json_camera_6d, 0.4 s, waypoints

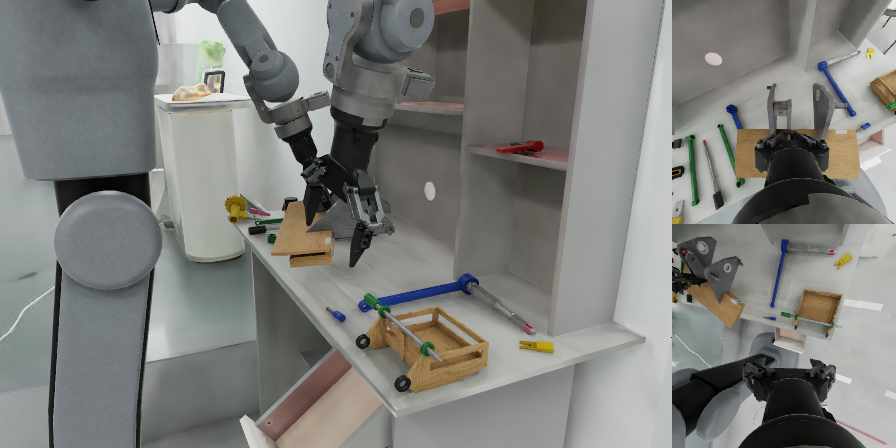R -9 29 677, -20 86 47, 56 50 -67, 102. L -12 -30 1091, 37 87 33, -3 37 -93, 7. Camera 410, 0 -96 -28
{"right": {"position": [-0.009, 0.029, 0.677], "rotation": [0.806, -0.131, 0.577, 0.557, 0.496, -0.666], "gripper": 0.102}, "left": {"position": [-0.012, -0.030, 1.091], "rotation": [0.927, -0.337, -0.167, -0.033, 0.370, -0.929], "gripper": 0.007}}

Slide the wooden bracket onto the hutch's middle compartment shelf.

{"right": {"position": [-0.009, 0.029, 0.677], "rotation": [0.806, -0.131, 0.577, 0.557, 0.496, -0.666], "gripper": 0.102}, "left": {"position": [-0.012, -0.060, 1.097], "rotation": [0.739, -0.282, -0.612, -0.436, 0.492, -0.753], "gripper": 0.000}}
